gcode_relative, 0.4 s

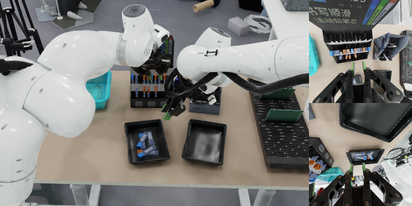R 474 35 114, -9 44 -89, -99 -16 2, 29. L 626 78 154, 29 -19 -94, -2 -98 19, 27. Camera -405 53 968, 74 2 -68, 3 -100 0

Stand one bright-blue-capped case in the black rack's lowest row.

T1 G91 G1 X-33.4 Y25.4 Z-8.6 A-6.5 B-2.4 C7.9 S29.5
T2 G91 G1 X-18.7 Y33.4 Z8.8 A-12.1 B2.7 C-2.8 S27.0
